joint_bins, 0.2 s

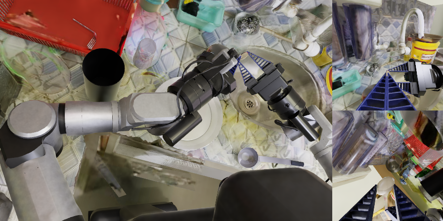R joints -12 -69 22 -92 -14 -40 94, 482 -247 197, 75 66 7, -43 56 -70, 35. L joints -74 39 -68 -112 -11 35 3, 448 -184 263, 57 -82 -2, -82 -57 5, 2. Camera 153 196 842, 24 -27 -93, -8 -96 26

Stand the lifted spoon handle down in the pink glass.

129 128 128 127 128 128 128 69 128 128 128 129 128 127 128 64
